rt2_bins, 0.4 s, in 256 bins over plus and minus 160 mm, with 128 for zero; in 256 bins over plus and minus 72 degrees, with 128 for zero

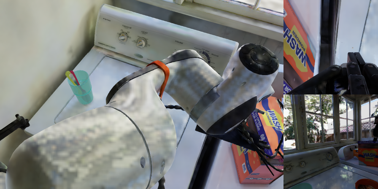R 555 -177 271, 22 3 -97, -8 100 2, 0. Camera 112 -155 908, 54 28 -79, 46 -89 0

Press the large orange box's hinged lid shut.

0 161 65 141 118 131 144 255
